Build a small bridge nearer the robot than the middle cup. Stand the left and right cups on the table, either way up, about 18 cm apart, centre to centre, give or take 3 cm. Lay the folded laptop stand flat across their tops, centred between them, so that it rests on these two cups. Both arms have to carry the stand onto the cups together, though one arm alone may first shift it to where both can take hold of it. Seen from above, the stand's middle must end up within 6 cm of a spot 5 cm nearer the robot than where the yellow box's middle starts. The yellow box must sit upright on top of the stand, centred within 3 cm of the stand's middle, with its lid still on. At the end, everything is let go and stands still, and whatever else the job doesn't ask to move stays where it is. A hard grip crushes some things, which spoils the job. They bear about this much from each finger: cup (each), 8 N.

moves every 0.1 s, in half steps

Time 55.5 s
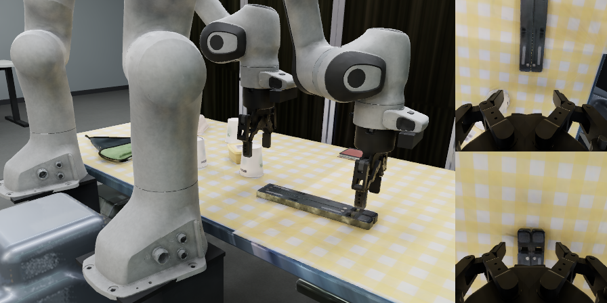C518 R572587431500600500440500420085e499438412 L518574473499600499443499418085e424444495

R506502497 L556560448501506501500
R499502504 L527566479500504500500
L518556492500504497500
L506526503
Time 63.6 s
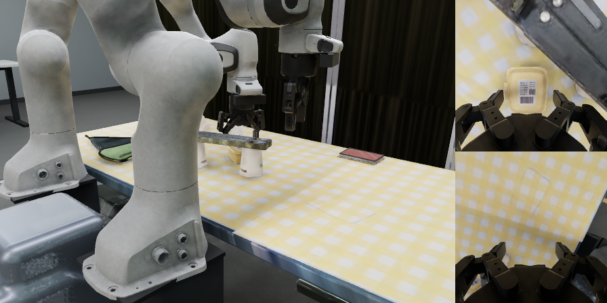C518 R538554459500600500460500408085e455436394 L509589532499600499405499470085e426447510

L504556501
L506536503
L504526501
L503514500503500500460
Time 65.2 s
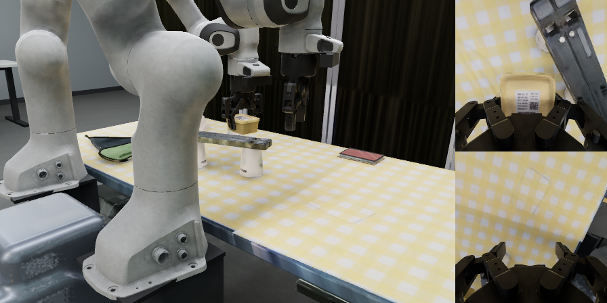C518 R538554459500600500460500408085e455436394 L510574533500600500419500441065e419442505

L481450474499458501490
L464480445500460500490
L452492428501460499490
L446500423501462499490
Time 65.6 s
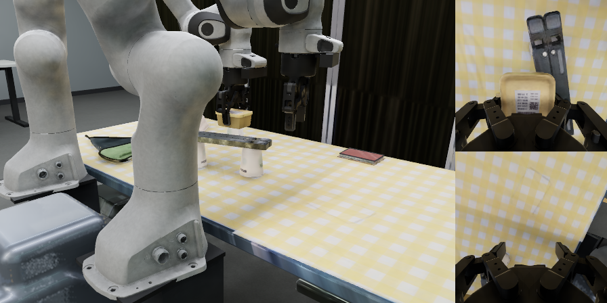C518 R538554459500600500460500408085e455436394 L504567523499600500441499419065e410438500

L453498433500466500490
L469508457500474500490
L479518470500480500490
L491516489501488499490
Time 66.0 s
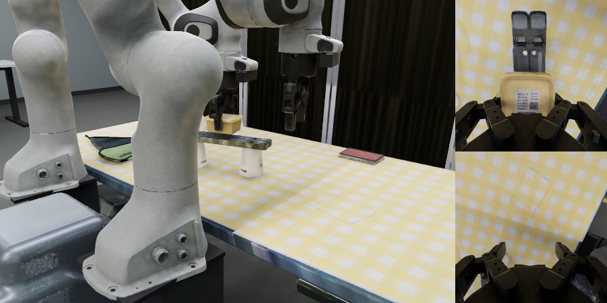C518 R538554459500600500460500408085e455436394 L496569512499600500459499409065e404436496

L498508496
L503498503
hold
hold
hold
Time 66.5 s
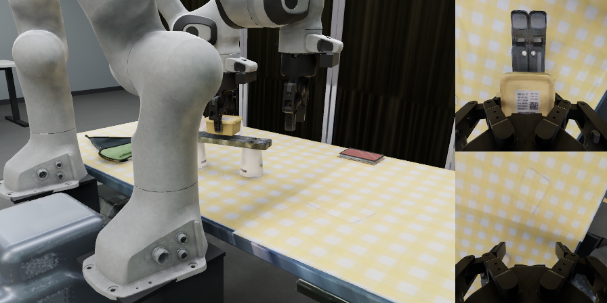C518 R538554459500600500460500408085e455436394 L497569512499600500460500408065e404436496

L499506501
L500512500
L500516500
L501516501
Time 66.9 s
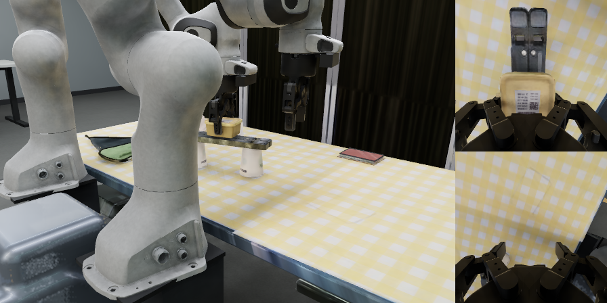C518 R538554459500600500460500408085e455436394 L496571512499600500460500408065e406436496

L500508500500500500520
L500504500500500500520
L500502500500500500520
L500502500500500500513
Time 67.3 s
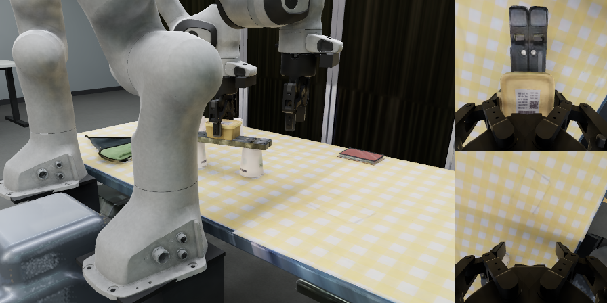C518 R538554459500600500460500408085e455436394 L496572512499600500460500408082e406437497

L500502500500500500505
hold
L500480500
L500456500
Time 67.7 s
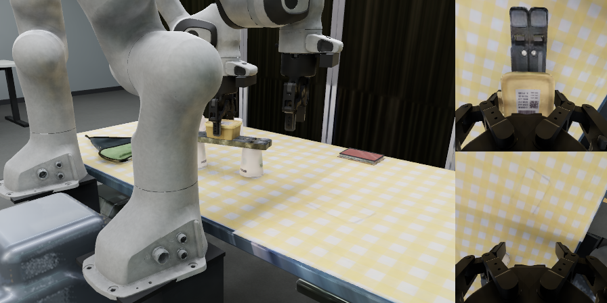C518 R538554459500600500460500408085e455436394 L497570512499600500460500408084e404436496

L495422506
L488408510
L478420526
L470436538
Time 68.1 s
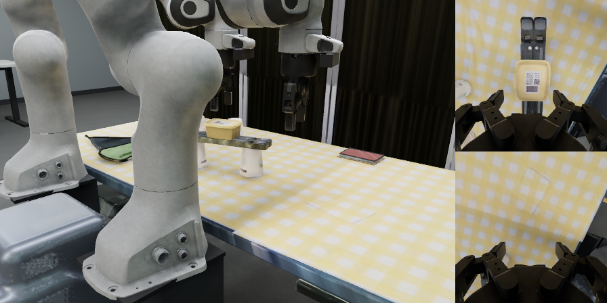C518 R538554459500600500460500408085e455436394 L494553516499600501460500408084e393434493

L470460538
L474470531
L486488512
L494498503
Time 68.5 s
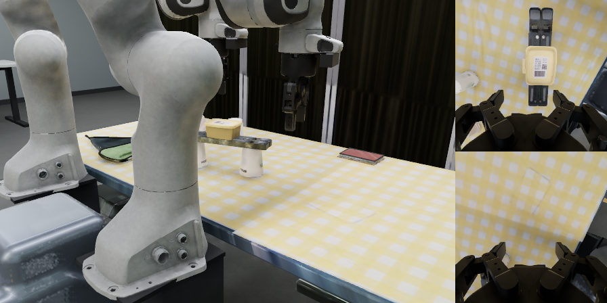C518 R538554459500600500460500408085e455436394 L490548522499600501461500408084e387434492

L498502496
L501500496
hold
hold
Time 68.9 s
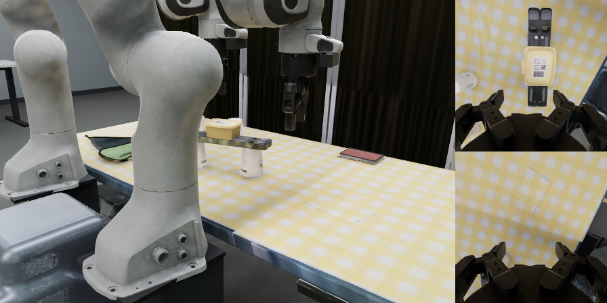C518 R538554459500600500460500408085e455436394 L490549522499600500460500408084e387434492

hold
hold
hold
hold
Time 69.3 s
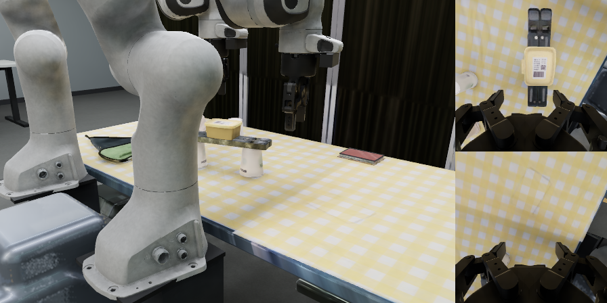C518 R538554459500600500460500408085e455436394 L490548522499600500460500408084e387434492

hold
hold
hold
hold
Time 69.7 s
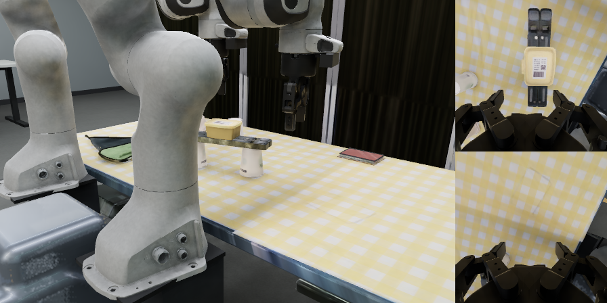C518 R538554459500600500460500408085e455436394 L490548522499600500460500408084e387434492

hold
hold
hold
hold
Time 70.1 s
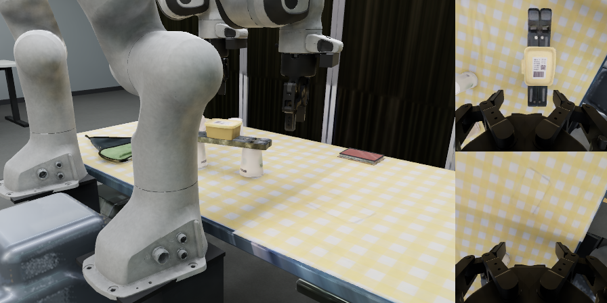C518 R538554459500600500460500408085e455436394 L490548522499600500460500408084e387434492

done
